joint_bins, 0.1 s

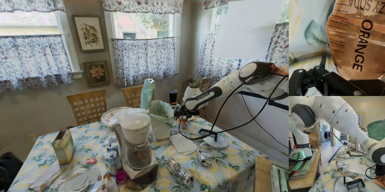R joints -63 70 36 -76 -46 147 33, 638 -431 13, 26 -4 -96, 71 68 17, 87. Camera 230 476 639, 63 -69 -36, -75 -65 -6

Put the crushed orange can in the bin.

128 128 128 128 127 128 128 255
